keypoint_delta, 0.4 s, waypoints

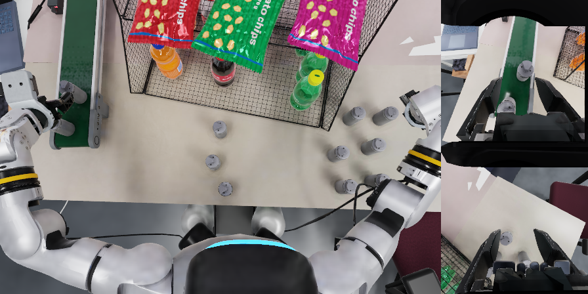R 405 587 181, 50 82 27, 48 0 -88, 59. L -394 555 212, -14 72 68, 98 3 17, 59. Camera 707, -5 98 18, 100 5 0

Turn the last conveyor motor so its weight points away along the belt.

R500500500498500504503500496 L519480466486487515482492496
